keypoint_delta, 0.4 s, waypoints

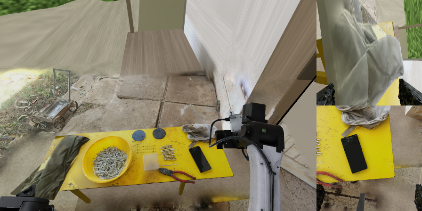R 278 564 347, 2 88 47, 100 -2 -2, 94. L -619 822 235, -24 39 89, 14 -89 43, 60. Camera 871, -1 71 70, 100 2 0

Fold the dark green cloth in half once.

R500500500 L509491508502532490511503495
